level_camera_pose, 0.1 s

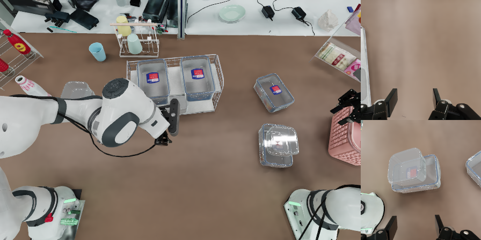R 617 690 317, -50 82 -28, 10 38 92, 62. L -44 734 262, 34 94 -2, -5 0 -100, 59. Camera 909, 0 91 40, 100 0 0
R654673329450582472510538592062 L489683315534594498495500400059

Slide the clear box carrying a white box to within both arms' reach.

R655680326450581471510539592061 L490685315535594498495500400059
